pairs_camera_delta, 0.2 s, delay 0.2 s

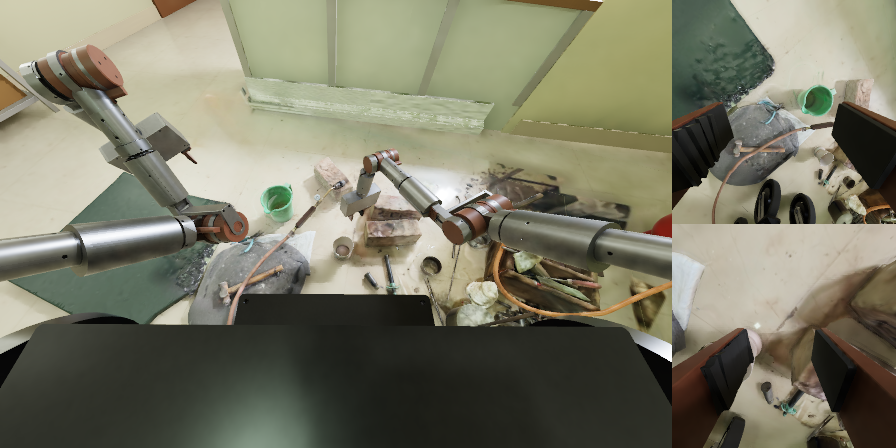R 82 -39 905, -7 50 86, 87 -39 30, 45. L -443 -162 616, 0 20 98, 78 -62 12, 72. Base. Camera 930, 1 -48 -88

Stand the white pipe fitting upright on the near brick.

R: position x=-25 y=+69 z=-15 rotation rx=-3.1 ry=-12.1 rz=-15.9 grip=-1 | L: position x=+0 y=+0 z=+0 rotation rx=+0.1 ry=-0.1 rz=+0.0 | base forward=+0 left=+0 turn_left=+0.0
